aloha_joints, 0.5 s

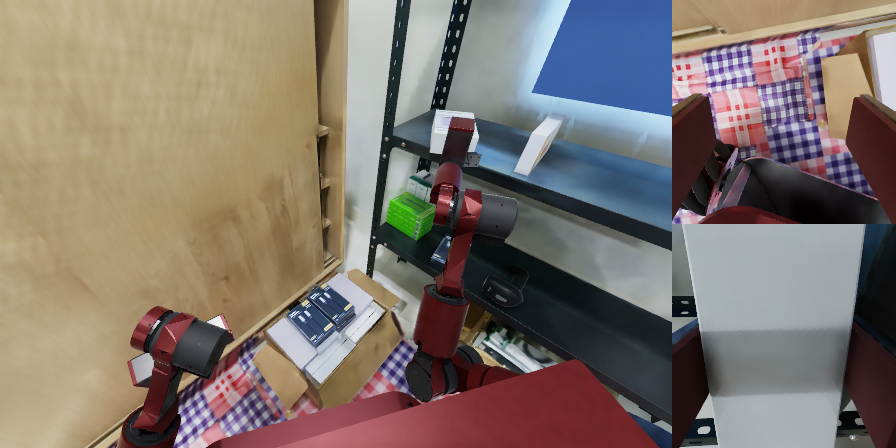R joints 137 -109 -83 -113 -49 67 92, 611 -423 818, 80 -59 -6, -5 3 -100, 51. L joints -97 -111 145 -122 37 133 -50, 426 216 473, 32 12 -94, 36 -93 0, 59. Torso joints 174. Base. Head -14 40. Camera 89 -14 1087, 74 -18 -64, -24 -97 0
[-1.687, -1.937, 2.522, -2.136, 0.641, 2.313, -0.872, 0.65, 2.385, -1.895, -1.453, -1.976, -0.853, 1.175, 1.611, 0.55, 0.174, 0.000, 0.000, 0.000, -0.243, 0.698]

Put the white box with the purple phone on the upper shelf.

[-1.687, -1.937, 2.522, -2.136, 0.641, 2.313, -0.872, 0.65, 2.379, -1.894, -1.455, -1.976, -0.853, 1.171, 1.615, 0.83, 0.174, 0.000, 0.000, -0.001, -0.242, 0.697]
